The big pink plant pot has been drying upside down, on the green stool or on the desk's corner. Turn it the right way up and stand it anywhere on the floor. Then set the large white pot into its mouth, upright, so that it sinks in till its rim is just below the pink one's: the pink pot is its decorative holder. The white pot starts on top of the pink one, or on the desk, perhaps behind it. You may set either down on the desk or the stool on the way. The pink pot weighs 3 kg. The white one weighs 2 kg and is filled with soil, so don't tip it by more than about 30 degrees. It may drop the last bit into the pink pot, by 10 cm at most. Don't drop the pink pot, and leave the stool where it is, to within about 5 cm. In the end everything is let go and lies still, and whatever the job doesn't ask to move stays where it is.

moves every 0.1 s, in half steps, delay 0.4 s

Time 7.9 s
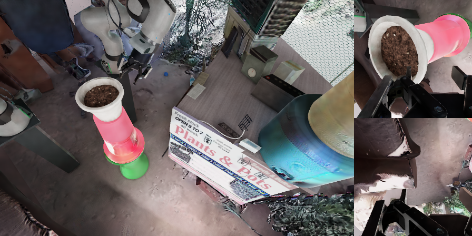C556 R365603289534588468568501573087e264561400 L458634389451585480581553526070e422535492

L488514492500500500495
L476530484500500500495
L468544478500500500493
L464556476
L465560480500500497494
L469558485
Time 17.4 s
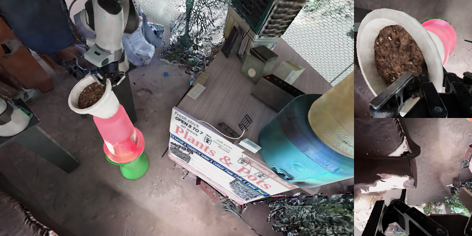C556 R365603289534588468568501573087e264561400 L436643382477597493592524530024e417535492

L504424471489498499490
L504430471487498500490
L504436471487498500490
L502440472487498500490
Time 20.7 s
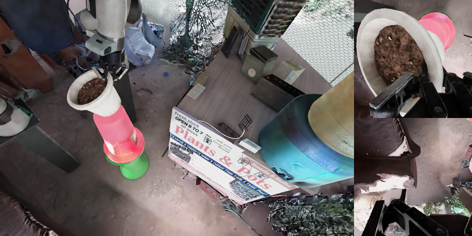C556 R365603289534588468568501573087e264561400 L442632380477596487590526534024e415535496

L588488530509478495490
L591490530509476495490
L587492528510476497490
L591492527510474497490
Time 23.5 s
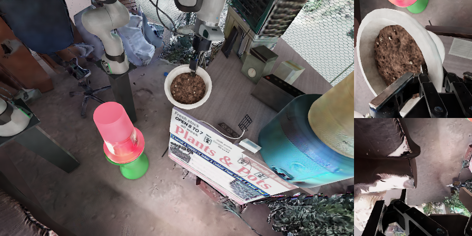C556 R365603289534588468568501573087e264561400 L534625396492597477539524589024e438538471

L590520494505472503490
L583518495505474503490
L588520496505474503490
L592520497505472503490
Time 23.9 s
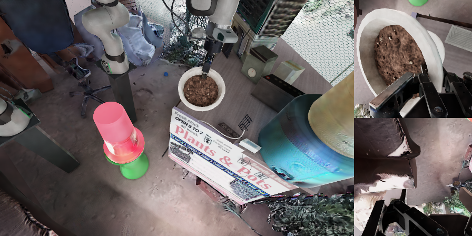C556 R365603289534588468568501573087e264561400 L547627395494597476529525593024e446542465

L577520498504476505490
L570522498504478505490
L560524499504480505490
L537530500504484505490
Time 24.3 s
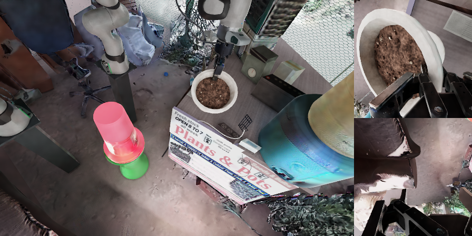C556 R365603289534588468568501573087e264561400 L560628395497597476519524595024e453546460

L521536503504488505490
L507542505503492503490
L500546506503494503490
L500546506501494502490
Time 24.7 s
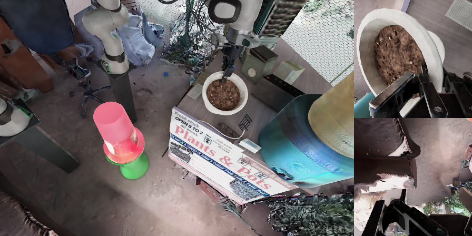C556 R365603289534588468568501573087e264561400 L570630395498597476511524596024e460552456

L499548508500494500490
L499546514496494501490
L496544520491496502490
L493540529486496502490
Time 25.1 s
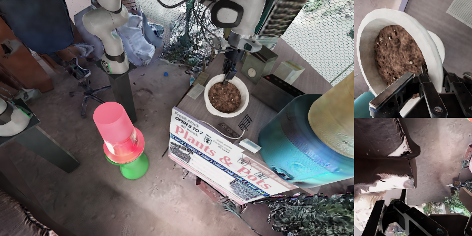C556 R365603289534588468568501573087e264561400 L572633394497597476509524597024e463554454

L493538535483498501490
L490534538482498500490
L483530538480498501490
L476526534479498503490
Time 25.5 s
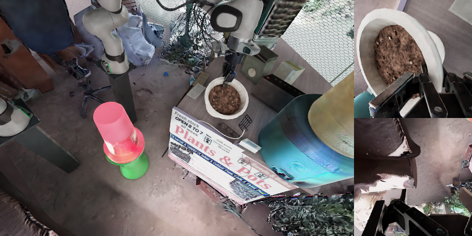C556 R365603289534588468568501573087e264561400 L573638395497596473507527596024e464555454

L471524530479498503490
L467524529479498503490
L468524527477496504490
L467524526480496504490
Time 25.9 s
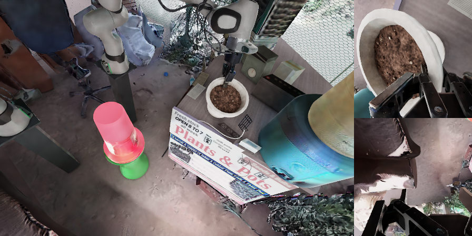C556 R365603289534588468568501573087e264561400 L576642399498594465507535593024e465555456

L467522523481496506490
L466520519483498504490
L465520517485498505490
L465520514485498505490
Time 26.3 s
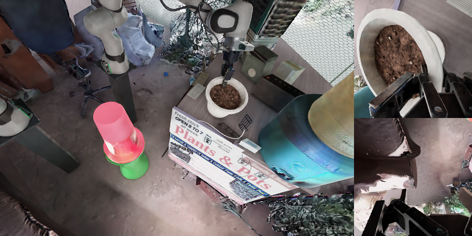C556 R365603289534588468568501573087e264561400 L576645403498589455508545589024e465554460

L465520514485496505490
L464518513487496506490
L464514510491496505490
L463510506495496507490
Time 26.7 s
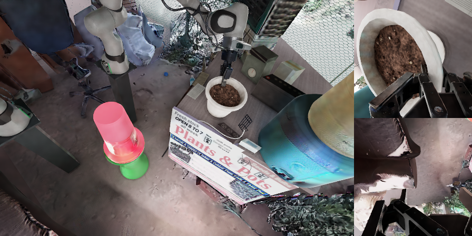C556 R365603289534588468568501573087e264561400 L577647405498586448508552585024e466554462

L463508503497496505490
L463508503497496505490
L463508503497496505490
L464508504498498507490
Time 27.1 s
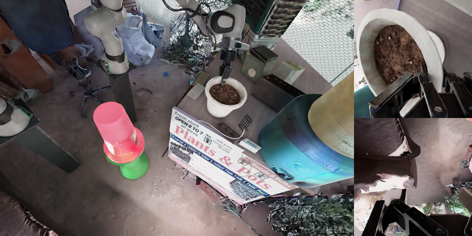C556 R365603289534588468568501573087e264561400 L577648407498583444508556583024e467554463

L467508504498498507490
L475508505498498507490
L487508503
L497504503
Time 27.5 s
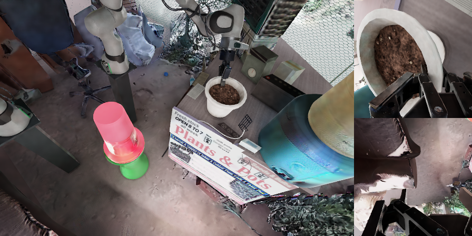C556 R365603289534588468568501573087e264561400 L576648407499583444508556582024e466553464

L503504500
L504502499
L506502498
L506502498
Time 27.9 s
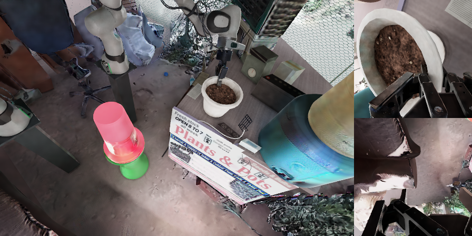C556 R365603289534588468568501573087e264561400 L572649407497582443506557582024e464551465

L506502498
L506502498
L506502498
L506502498
L506502498
L506502498500500500536
L504502499500500500536
L504502499500500500536
L497520508506504500527
L486546514510502502515
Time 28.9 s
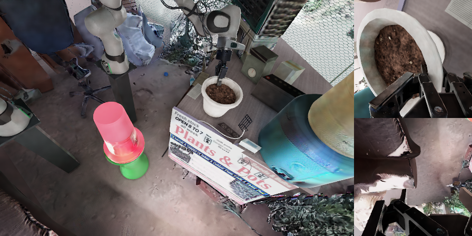C556 R365603289534588468568501573087e264561400 L572649407497582443505557582024e464551465

L480560517511502504500
L479564515512502505500
L479562513511504504500
L481556508511504504500
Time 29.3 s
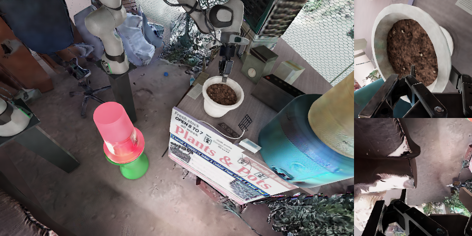C556 R365603289534588468568501573087e264561400 L575642405499579439506561579059e464551466

L489544509511504501500
L500530516509502498500
L506514516
L506502513
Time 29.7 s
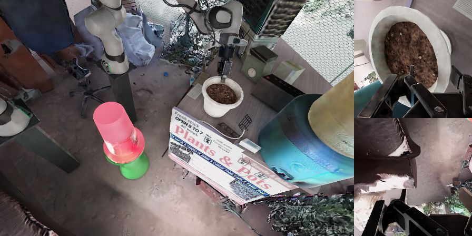C556 R365603289534588468568501573087e264561400 L573645406497580440505561579060e464551465

L503496510
L502496509
L502482514
L501470520
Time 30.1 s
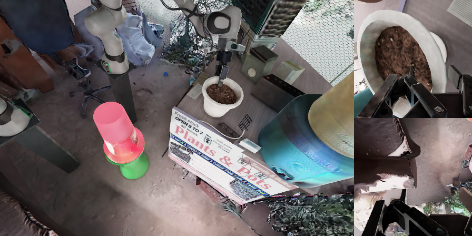C556 R365603289534588468568501573087e264561400 L572650406497582443506557582060e465552464

L499454527
L496442529
L494428536497502503508
L494420545497500503508
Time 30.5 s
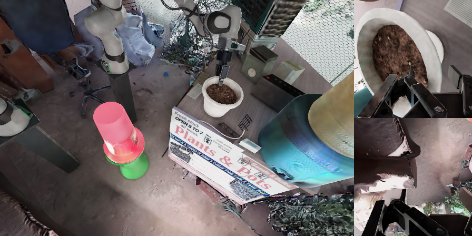C556 R365603289534588468568501573087e264561400 L573650408497582443505557582060e464551465

L494422542498500504513
L494428539498500504506
L494450521498500504505
L495470507
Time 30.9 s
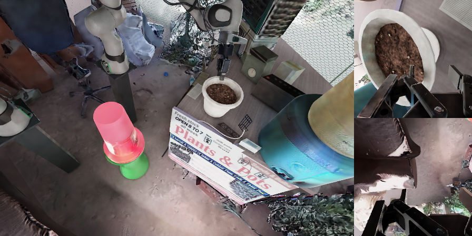C556 R365603289534588468568501573087e264561400 L573643413498583444507556582065e463550467

L495486497500498506500
L495492494500498506500
L495494494500498506500
L498492494
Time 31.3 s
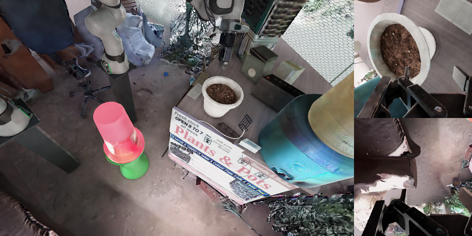C556 R365603289534588468568501573087e264561400 L573634419499582443508556582074e460547470

L500494494
L502496496
hold
hold
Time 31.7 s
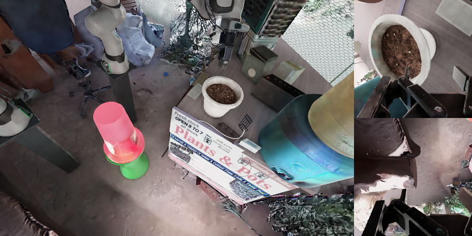C556 R365603289534588468568501573087e264561400 L573634419498582443506557582074e459547470

hold
hold
hold
R520524499506504495500 L479508513
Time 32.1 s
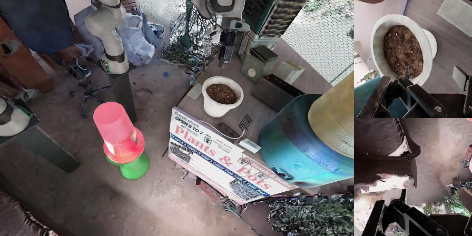C556 R365603289534588468568501573087e265561400 L573633419497582443505557582074e459547470

R537546497514508488500 L457514524
R541552496515510490500 L450514524
R553566497521512487493 L432514531
R561572498524512485493 L421512536
R571576500527514482493 L409512541498502494500
R558562500522510486500 L421508533498502494500
R559562502522510486495 L414506531495504494500
R562564502524512485495 L410506530493506495500
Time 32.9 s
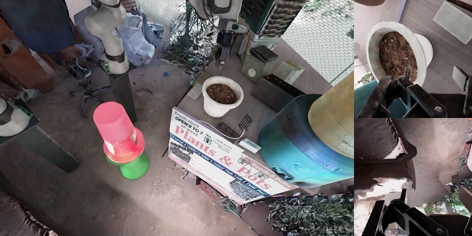C556 R370610289537589471571493570084e267557398 L568636421495583444504556583074e457545472

R569570501527514482495 L403508531493506495500
R555558503522512486500 L421504525495506497500
R555564503524512488500 L417502523492506497500
R558566506526514488500 L412500523492508497500
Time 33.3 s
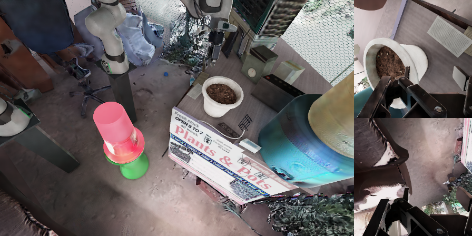C556 R377619288541589478574481565078e270551390 L558638425495582443504557582074e450541475

R563574506528514487500 L400502522490510498500
R564584511531516487491 L390506522487512498500
R563590512532516488491 L385508522486512499500
R559592513532516488491 L385508519484512500500
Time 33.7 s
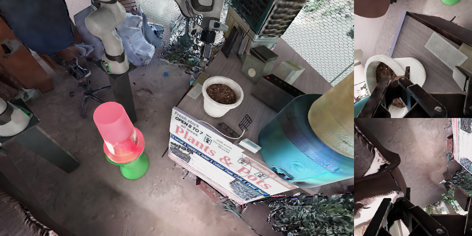C556 R385628288546588485576470557075e275545380 L548639428492581442505559581074e443539479

R554592517531514490495 L387514515484512500500
R550592518531512490500 L387520509482512500500
R546586516529512491500 L395524506482512500500
R544584518528512492495 L397530499480510501500
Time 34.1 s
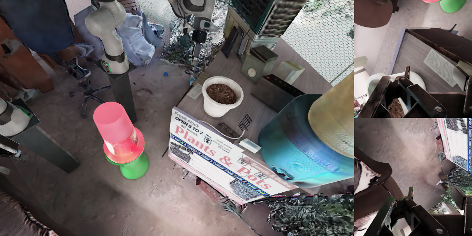C556 R393639290552586495578456545067e281540368 L535641431487579440509561579074e437537482

R541584517529512494495 L400534493479510500500
R540582519526512494495 L407536490479508500500
R535584520527512495495 L410540484476508500505
R534584521526512496500e645492485 L415544480476508500505
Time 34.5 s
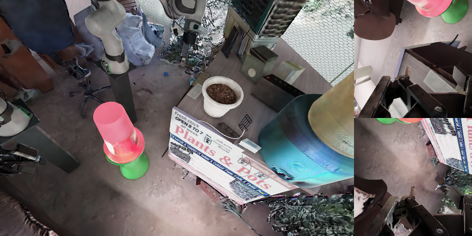C556 R399653294557582505577445531062e289538353 L521646433481576438512565575074e431535486

R531580521527510498500e662494512 L421544478476508500505
R528582521526510499495 L424552475477510501500
R524590519525510502500 L427558470477510501500
R521590519524508503500 L434564469479510503500
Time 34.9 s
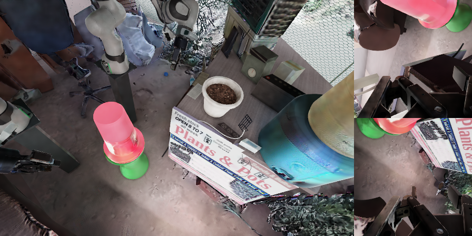C556 R404665299562577515576437515055e301537343 L508653432474572435515569570076e429535486

R517594523525508505500 L440572467479510503500
R515596524527508504500 L442576466477510504500
R512592524527508504500 L447576466479508503500
R508594525528508502492 L450580466480508504500
